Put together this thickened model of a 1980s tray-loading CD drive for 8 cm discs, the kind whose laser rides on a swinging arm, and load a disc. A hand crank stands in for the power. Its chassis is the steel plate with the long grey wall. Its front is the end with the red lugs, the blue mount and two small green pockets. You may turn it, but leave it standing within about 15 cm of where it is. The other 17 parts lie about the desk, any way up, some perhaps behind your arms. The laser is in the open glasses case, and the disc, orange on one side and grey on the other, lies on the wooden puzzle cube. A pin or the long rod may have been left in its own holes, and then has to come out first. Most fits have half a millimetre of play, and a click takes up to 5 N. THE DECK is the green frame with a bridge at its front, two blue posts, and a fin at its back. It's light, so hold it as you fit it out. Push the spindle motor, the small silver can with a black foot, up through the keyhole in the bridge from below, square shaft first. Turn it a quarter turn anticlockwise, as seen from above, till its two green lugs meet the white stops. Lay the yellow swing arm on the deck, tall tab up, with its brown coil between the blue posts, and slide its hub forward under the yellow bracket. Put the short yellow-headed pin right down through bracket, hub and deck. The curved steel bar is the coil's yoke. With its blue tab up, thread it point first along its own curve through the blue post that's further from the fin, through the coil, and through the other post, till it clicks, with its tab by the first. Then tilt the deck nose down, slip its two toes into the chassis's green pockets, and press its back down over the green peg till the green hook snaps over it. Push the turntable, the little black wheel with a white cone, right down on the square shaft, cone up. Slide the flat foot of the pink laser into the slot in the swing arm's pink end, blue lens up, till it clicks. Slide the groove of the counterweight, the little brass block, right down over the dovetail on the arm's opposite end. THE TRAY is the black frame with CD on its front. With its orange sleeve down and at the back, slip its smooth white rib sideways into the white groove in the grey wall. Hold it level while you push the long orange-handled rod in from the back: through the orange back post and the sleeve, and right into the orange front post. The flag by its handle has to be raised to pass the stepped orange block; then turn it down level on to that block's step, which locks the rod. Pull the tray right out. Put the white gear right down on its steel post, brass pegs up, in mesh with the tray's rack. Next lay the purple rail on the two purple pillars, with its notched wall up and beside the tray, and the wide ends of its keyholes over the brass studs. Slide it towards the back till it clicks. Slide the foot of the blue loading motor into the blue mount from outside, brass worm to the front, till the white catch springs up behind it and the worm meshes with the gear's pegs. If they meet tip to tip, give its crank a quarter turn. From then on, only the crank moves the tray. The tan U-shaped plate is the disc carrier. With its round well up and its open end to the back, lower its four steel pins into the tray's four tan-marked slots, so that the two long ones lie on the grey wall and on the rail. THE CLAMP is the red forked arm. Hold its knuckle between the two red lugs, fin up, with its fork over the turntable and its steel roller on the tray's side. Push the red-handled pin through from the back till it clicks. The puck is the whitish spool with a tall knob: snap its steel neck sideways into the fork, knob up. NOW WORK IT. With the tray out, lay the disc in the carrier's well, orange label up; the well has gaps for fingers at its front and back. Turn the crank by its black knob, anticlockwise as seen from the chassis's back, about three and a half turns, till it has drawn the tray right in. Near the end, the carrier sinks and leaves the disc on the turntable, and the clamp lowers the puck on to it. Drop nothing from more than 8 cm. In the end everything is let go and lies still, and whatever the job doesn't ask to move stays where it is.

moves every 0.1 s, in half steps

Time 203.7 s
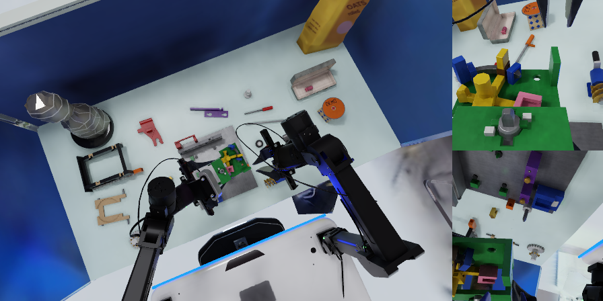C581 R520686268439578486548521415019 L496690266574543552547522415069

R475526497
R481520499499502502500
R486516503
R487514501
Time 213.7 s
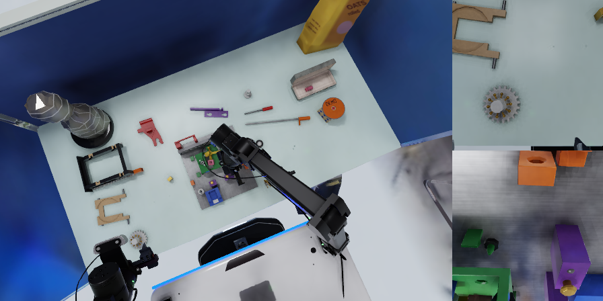C581 R497728274473596490537501407006 L434696212484588544594500535079

R492514503
R493514502
R497520501
R497522501
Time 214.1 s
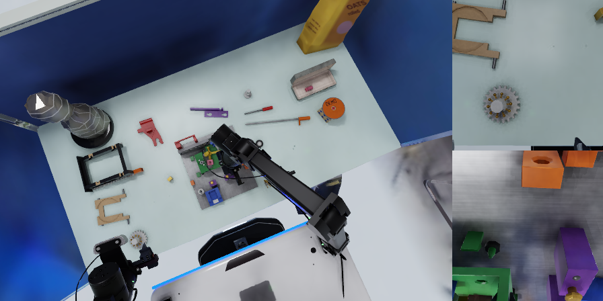C581 R497730274472595491537502407006 L434696212484588544594500535079

R496518500
R496510500
R496506500
R498506499
R498506499
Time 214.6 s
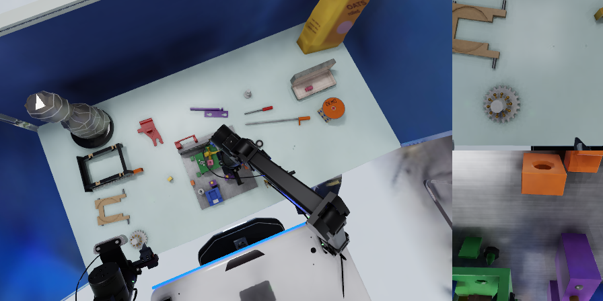C581 R497731274472595490537502407006 L434696212484588544594500535079

R497506501
R497504501
hold
hold
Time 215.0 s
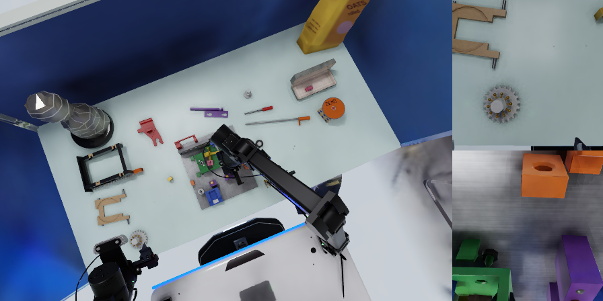C581 R497732274471595490537501407006 L434696212484588544594500535079

R497502501
R500506500
R500506500
hold
hold
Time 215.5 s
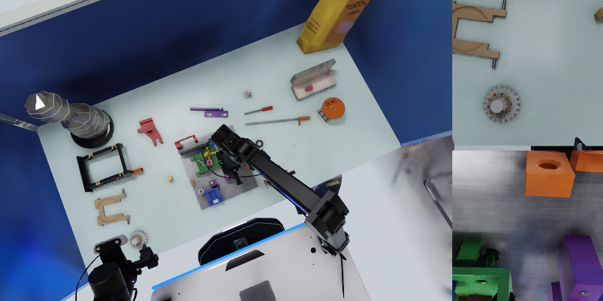C581 R496732274470595490537502407006 L434696212484588544594500535079

hold
hold
R503502499
R503502499
R504502500
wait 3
R499500497
R493500495
R489500496
R485500494
